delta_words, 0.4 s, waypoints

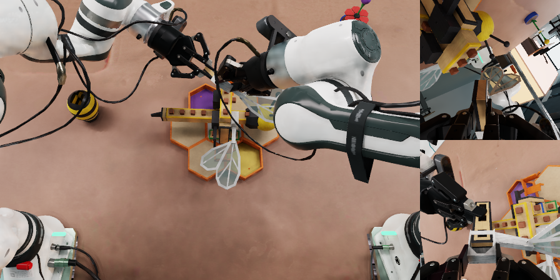R 27 701 410, -57 78 26, 76 62 -20, 39. L -7 745 466, 81 26 -53, 58 -50 64, 16. Camera 1042, -1 93 36, 100 2 0

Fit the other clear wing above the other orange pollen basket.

R down 2 tipaway 1 cw 2 close 39 L right 8 up 11 near 16 tipnear 1 cw 3 tipright 1 close 16
